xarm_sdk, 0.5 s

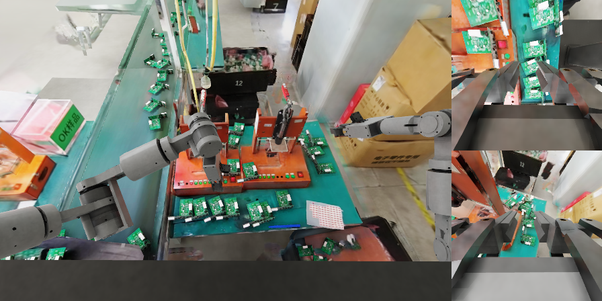R 660 -429 263, 64 10 -76, 31 -94 14, 29. L 488 28 139, 1 -13 -99, -100 -1 -1, 29. Base. Camera 106 0 885, 59 1 -81, 0 -100 -1
right.set_servo_cartesian([660.3, -428.8, 262.7, 169.6, -39.2, 24.8])
right.set_gripper_position(329)
left.set_servo_cartesian([488.1, 27.7, 138.5, -179.6, -7.2, -89.7])
left.set_gripper_position(333)
base.move(0.0, 0.0, 0.0)

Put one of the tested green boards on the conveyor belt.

right.set_servo_cartesian([660.5, -428.6, 262.9, 169.6, -39.2, 24.9])
right.set_gripper_position(355)
left.set_servo_cartesian([488.2, 27.5, 138.7, -179.6, -7.3, -89.7])
left.set_gripper_position(351)
base.move(22.2, -10.9, 0.1)
